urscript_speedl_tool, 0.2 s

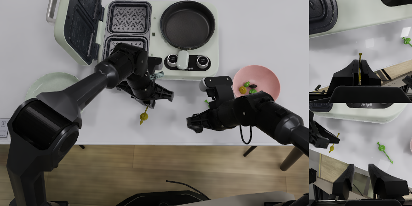R 90 777 229, -36 92 17, 92 33 21, 35. L -50 808 294, 15 98 -13, 94 -19 -30, 2. Camera 857, -4 94 34, 100 4 0

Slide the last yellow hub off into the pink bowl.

speedl(in_tool([0.004, -0.060, 0.021, -0.02, 0.09, -0.44]), a=5) # right
rq_move(143) # right
speedl(in_tool([-0.015, -0.009, -0.001, -0.05, -0.06, -0.70]), a=5) # left
rq_move(255) # left
